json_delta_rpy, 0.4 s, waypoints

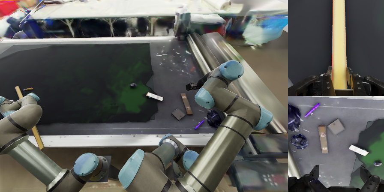R 374 -356 423, 48 2 -88, -2 100 1, 88. L 437 1064 34, 19 19 -96, 70 -72 0, 33. Camera -109 -38 974, 62 1 -78, -1 -100 -2

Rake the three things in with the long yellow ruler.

{"left": {"position": {"x": 5.1, "y": -6.3, "z": -1.8}, "rotation": {"roll": 0.0, "pitch": 0.0, "yaw": -6.4}, "grip": 0.00}}
